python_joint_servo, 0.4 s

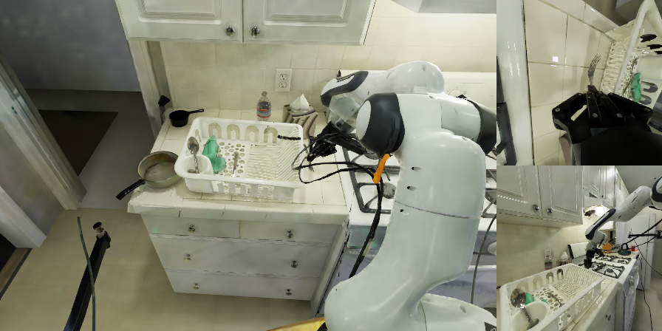R joints -23 39 5 -93 30 121 -31, 650 -112 74, 4 50 -87, 9 86 50, 7. Camera -88 273 837, 69 -14 -71, -19 -98 0
arm.servo_j([-0.405, 0.674, 0.089, -1.627, 0.520, 2.110, -0.536])
arm.gripper.move(0.007)

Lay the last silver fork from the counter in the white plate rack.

arm.servo_j([-0.193, 0.399, -0.003, -1.803, 0.340, 2.214, -0.091])
arm.gripper.move(0.000)
